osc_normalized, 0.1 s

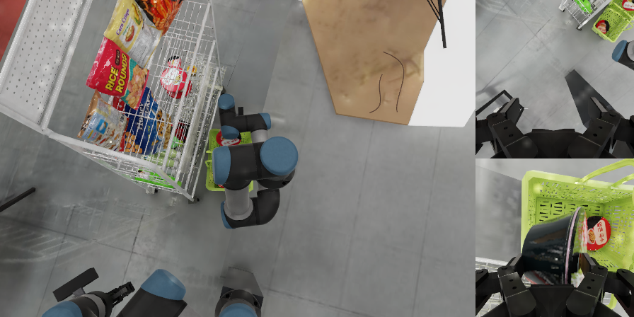R 244 -495 -549, -5 17 -98, -28 94 17, 68. L 330 246 296, 0 0 -100, -68 -74 0, 85. Camera 61 18 1297, 5 -20 -98, -97 -25 0

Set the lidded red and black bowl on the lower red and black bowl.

[-0.002, 0.018, -0.069, 0.041, 0.006, -0.002, -0.37, 0.000, 0.000, 0.000, 0.000, 0.000, 0.000, -1.00]
